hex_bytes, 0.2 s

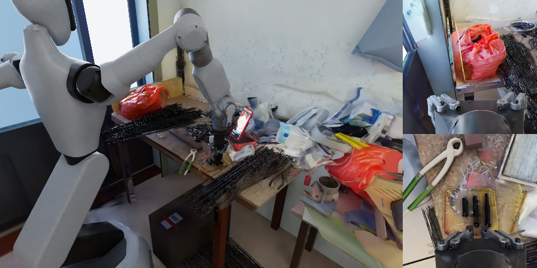R 76 677 984, -2 100 5, 86 0 51, 12. L -722 461 1421, 67 58 45, 56 -1 -83, 90. Camera 681, 0 47 88, 100 0 0

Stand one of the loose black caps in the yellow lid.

8058027FC800800800B1B800800800800800800000
